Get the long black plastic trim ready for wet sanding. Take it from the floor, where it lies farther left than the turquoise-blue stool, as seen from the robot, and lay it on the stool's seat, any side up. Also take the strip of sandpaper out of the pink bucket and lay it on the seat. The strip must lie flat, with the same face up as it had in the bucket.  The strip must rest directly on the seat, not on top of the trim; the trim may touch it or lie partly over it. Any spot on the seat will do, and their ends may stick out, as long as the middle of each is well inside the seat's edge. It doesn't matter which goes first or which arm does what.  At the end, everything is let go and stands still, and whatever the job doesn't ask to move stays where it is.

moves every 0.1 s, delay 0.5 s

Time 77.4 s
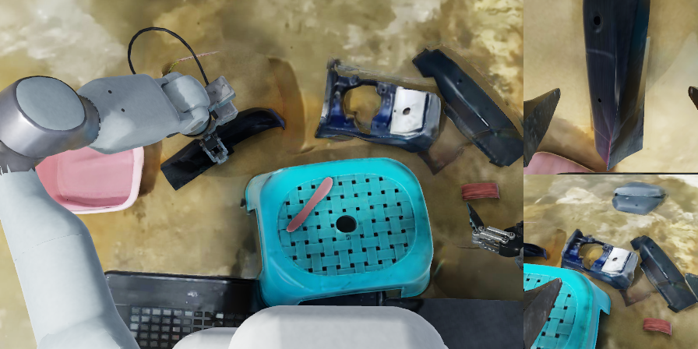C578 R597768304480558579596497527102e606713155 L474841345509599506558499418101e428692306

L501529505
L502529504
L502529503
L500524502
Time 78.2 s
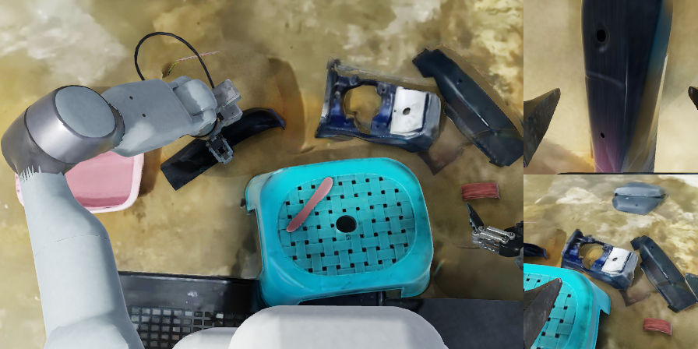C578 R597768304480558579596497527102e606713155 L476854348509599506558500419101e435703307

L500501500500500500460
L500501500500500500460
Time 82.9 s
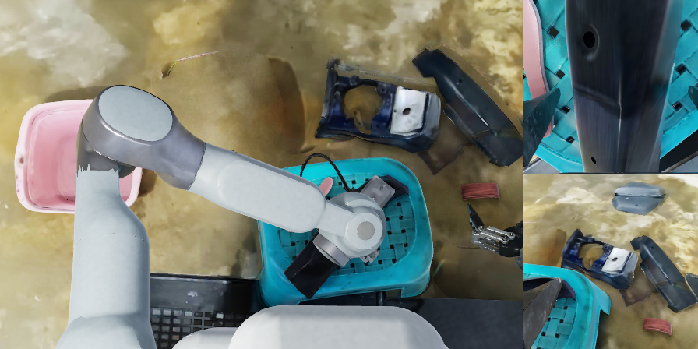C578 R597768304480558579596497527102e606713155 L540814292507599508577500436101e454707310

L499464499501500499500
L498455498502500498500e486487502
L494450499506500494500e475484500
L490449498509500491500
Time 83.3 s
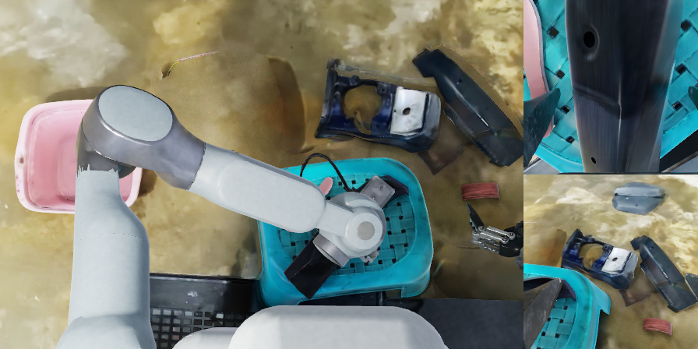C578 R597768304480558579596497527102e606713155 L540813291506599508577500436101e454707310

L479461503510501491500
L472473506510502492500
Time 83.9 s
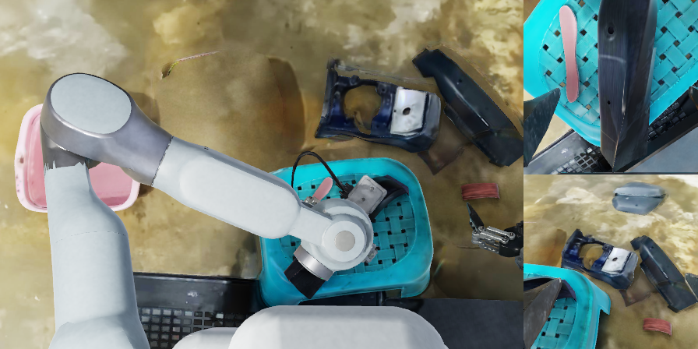C578 R597768304480558579596497527102e606713155 L536789292515597518578500437101e442697310

L491498500
L497499501
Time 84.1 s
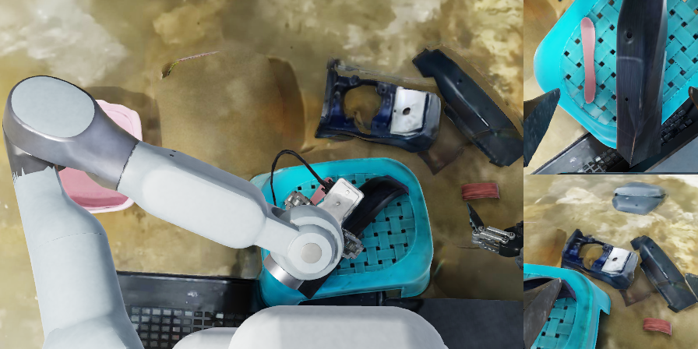C578 R597768304480558579596497527102e606713155 L530785294520595524577500437101e433694308

hold
hold
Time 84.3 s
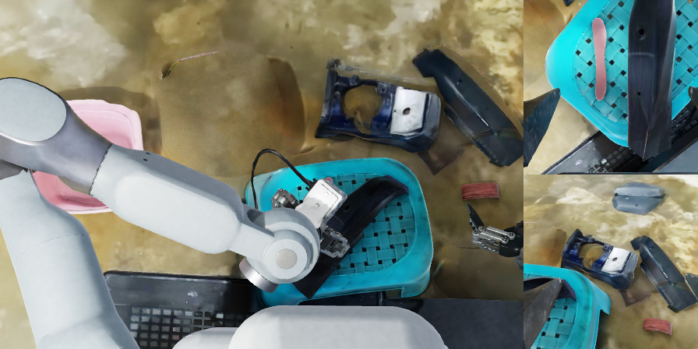C578 R597768304480558579596497527102e606713155 L525783295523593527577499437101e426690306

hold
hold
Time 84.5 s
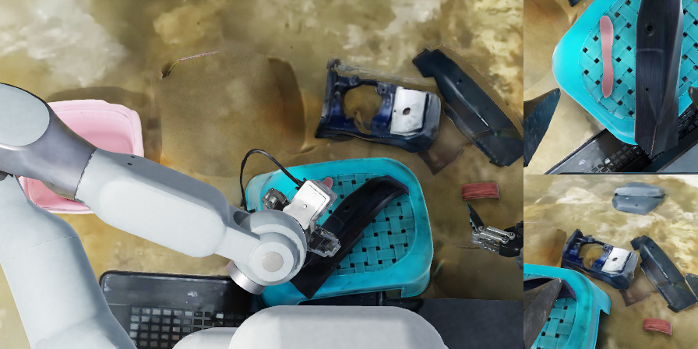C578 R597768304480558579596497527102e606713155 L523782296524593528577499437101e422689304

hold
hold
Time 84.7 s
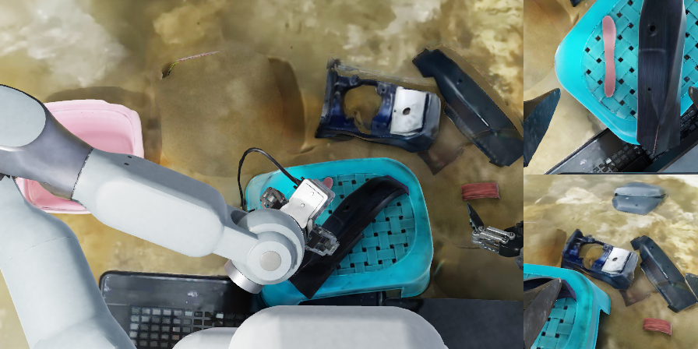C578 R597768304480558579596497527102e606713155 L522782296524593528578499437101e422689304

hold
hold
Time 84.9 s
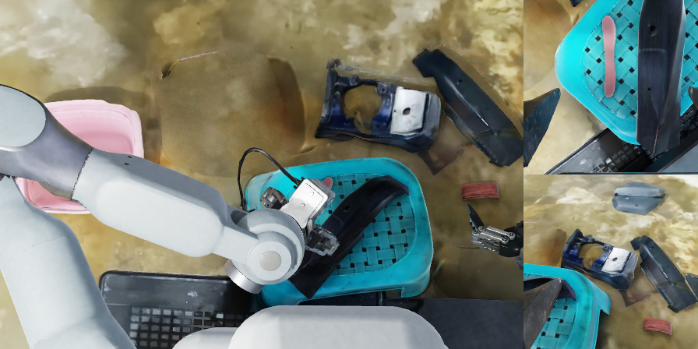C578 R597768304480558579596497527102e606713155 L522782296524593528578499437101e422689304

hold
hold
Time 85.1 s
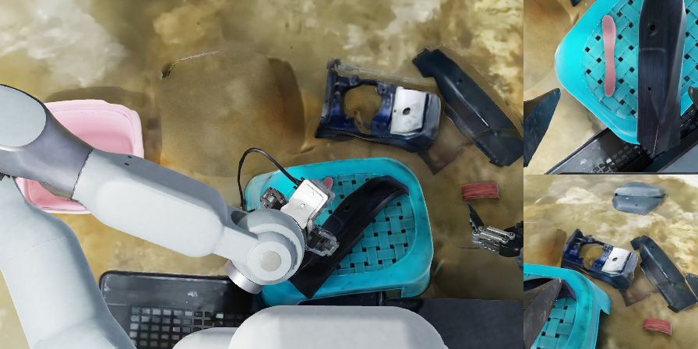C578 R597768304480558579596497527102e606713155 L522782296524593528577499437101e422689304

hold
hold
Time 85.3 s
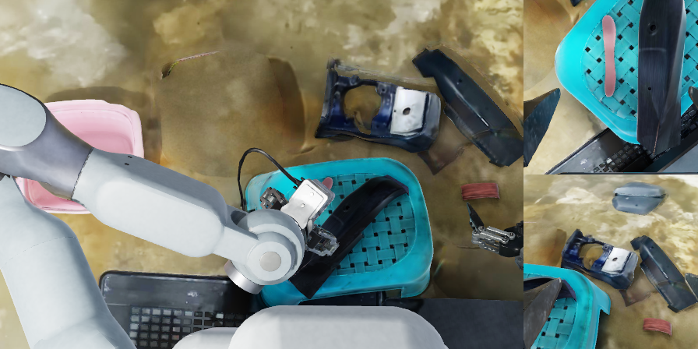C578 R597768304480558579596497527102e606713155 L522782296524593528577499437101e422689304

done
